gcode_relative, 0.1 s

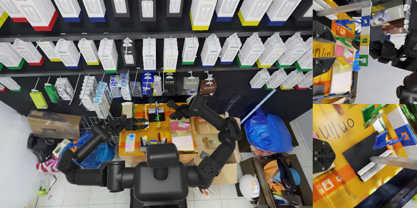R 455 -99 103, 22 37 -90, 87 -49 1, 0. L 379 87 148, 17 -95 -26, -98 -18 0, 30. Camera -81 25 1275, 48 -1 -88, -1 -100 0

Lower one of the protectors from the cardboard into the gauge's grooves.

T1 G91 G1 X-0.7 Y2.2 Z-5.0 A-0.2 B0.6 C0.6 S0.0
T2 G91 G1 X0.0 Y0.0 Z0.0 A0.0 B0.0 C0.0 S31.1
